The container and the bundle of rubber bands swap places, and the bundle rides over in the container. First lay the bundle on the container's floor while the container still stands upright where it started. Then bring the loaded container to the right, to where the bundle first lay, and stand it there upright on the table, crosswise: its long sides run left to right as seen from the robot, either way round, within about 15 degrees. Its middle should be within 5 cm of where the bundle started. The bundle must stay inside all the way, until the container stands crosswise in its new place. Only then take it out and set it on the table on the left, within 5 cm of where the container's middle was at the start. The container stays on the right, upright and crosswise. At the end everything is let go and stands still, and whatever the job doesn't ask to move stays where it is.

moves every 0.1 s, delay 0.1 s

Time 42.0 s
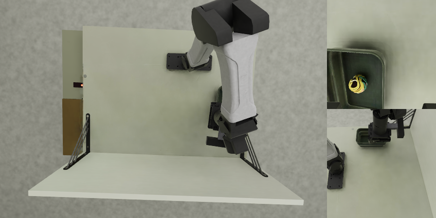C595 R562661241519598499402519509031

hold
hold
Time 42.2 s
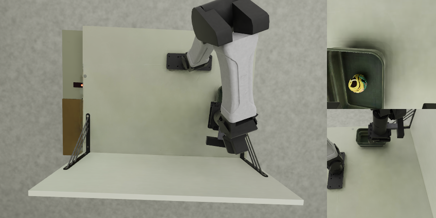C595 R562661241519598499402519509031

R501513499
R502525498500501501500
R504532498
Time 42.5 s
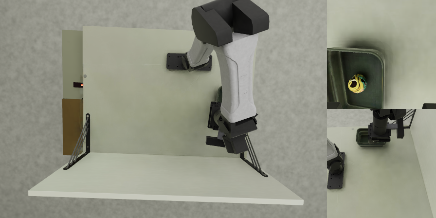C595 R562662241518598499402518509031

R507534495
R508528491
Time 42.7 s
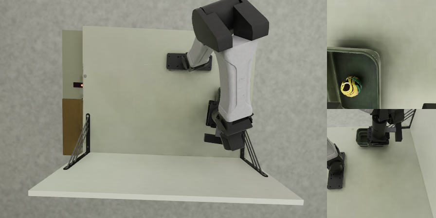C595 R561667243518598501402518510031

R509522490497501500500
R507515490497501500500
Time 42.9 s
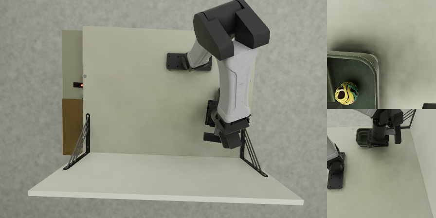C595 R562671243518598502402517509031

R505512492
R503509494499501501495
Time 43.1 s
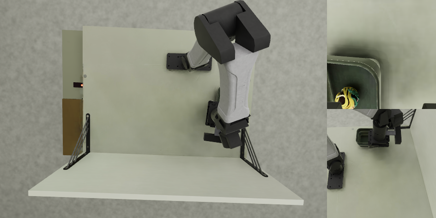C595 R563672242518598500402518509031

R502508497499501501495
R502507498500501501490
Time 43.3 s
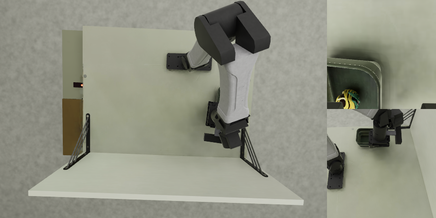C595 R563673241519598500402518509026

R502506498500501501490
R502506498500501501490
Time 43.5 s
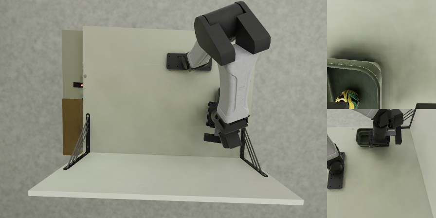C595 R563673241519598499402519509017

R502506498500501501495
R502505498500501501493
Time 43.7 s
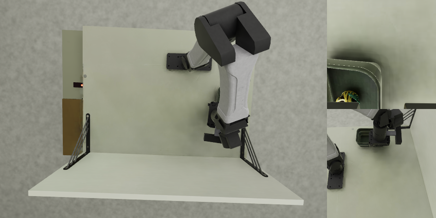C595 R563673241519598499402519509010

R500503499500501501495
R499503499
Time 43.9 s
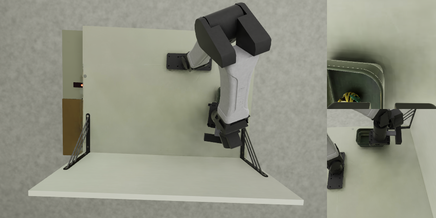C595 R564674241519598499402519509002

R499503499
R500503499
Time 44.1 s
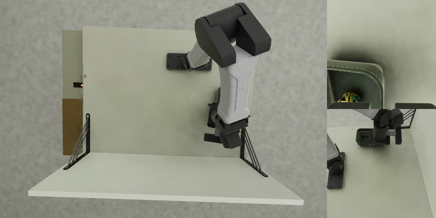C595 R564674241519598499402519510002

R500495499500500501505
R500487499
R500475499
R500464499
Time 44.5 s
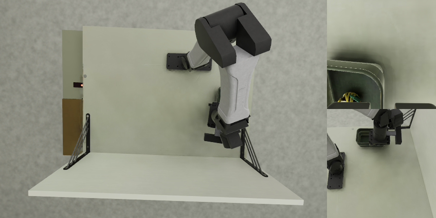C595 R564673241518598500402518510002

R500467499
R500474500
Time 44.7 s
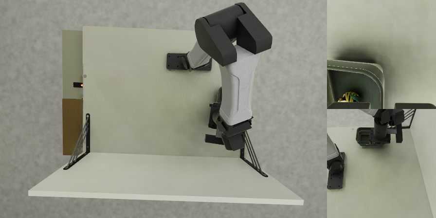C595 R564670240517599500402517510002

R499482503
R499486503
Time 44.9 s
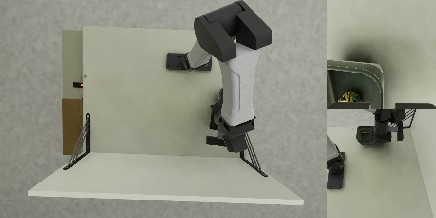C595 R564668240516599500402516510002

R500486500
R501486499
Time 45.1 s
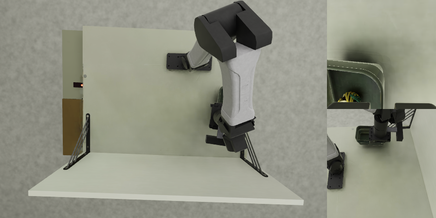C595 R563668241516599501402516511002

R502488498497500498500
R502491498
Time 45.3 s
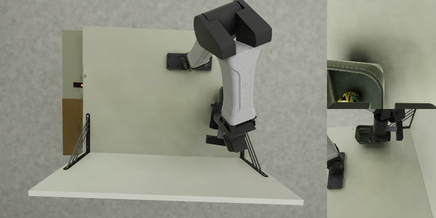C595 R563666241516599501402516510002

R501496499
hold
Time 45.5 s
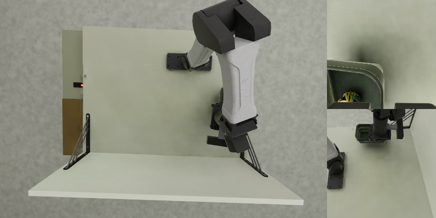C595 R563665240517599499402517510002

hold
hold
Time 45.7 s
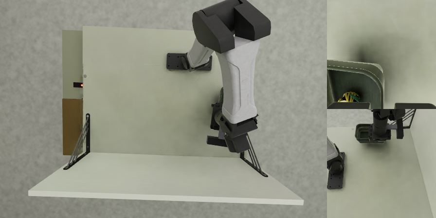C595 R563664241517599499402517510002

hold
R488501498501506499500
R476501497501512499500
R463501498500518499500
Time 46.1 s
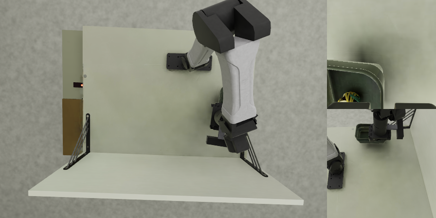C595 R562664240517598498402517513002

R456502502501520500500
R467504507502513500500
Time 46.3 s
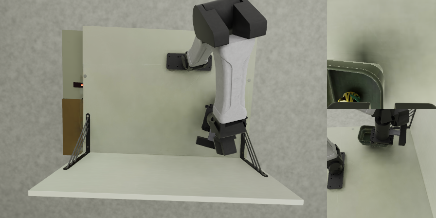C595 R556663238518598495405518525002

R468506508503513500500
R466507508503514500500
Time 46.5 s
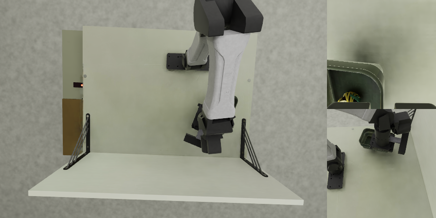C595 R550663237517598493408518535002

R471506509502512500500
R467505509502513500500
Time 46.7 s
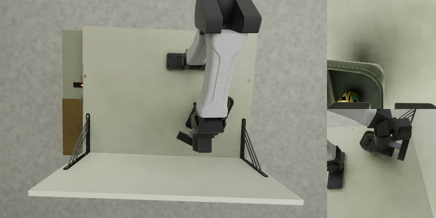C595 R544663237516598492412518543002

R466505509502514500500
R471506509502511500500
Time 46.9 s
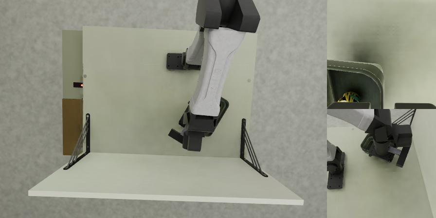C595 R539663237516598490416519550002

R469506510502513500500
R467506511502514499500
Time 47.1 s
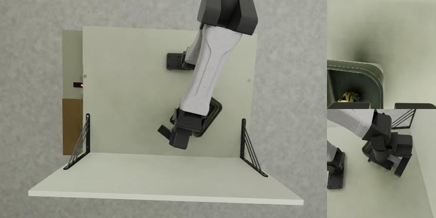C595 R533663238515598488421519559002

R472506511503512499500
R470506511503513499500
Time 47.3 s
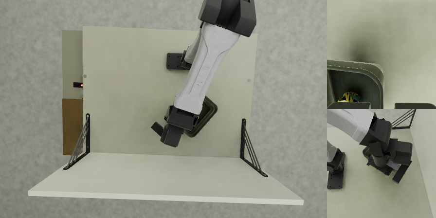C595 R527663238513598487427519566002

R469506511503513499500
R474506510503511499500
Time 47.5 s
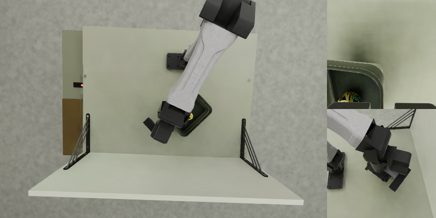C595 R523663239512598486432519571002

R469505510502513499500
R467504508501514499500
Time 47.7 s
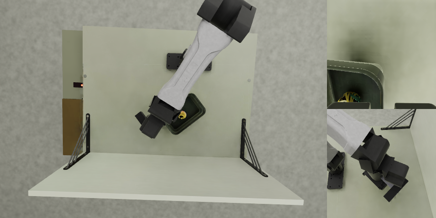C595 R518664241512598486440518578002

R471503506501512499500
R468503508501513500500
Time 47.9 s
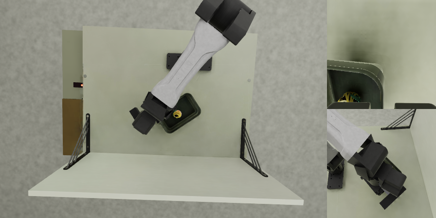C595 R512664243511598485447518583002

R467503509501514500500
R472503508501512500500
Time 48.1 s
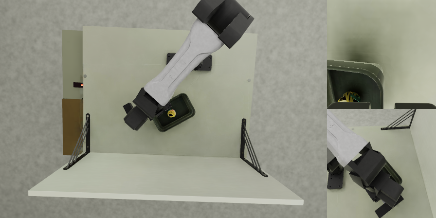C595 R508664244510598484454518587002

R468504511501514500500
R466504514500515500500
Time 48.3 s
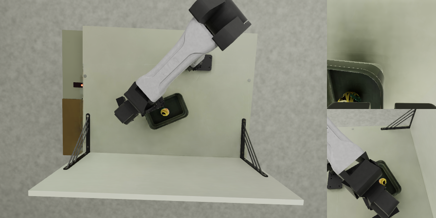C595 R503664245508598484462518591002

R472504512500512500500
R468504514500514500500
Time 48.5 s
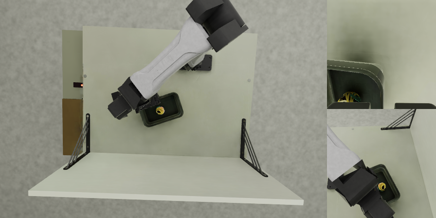C595 R498664248507598483471518594002

R466504513500515500500
R472505511500512500500
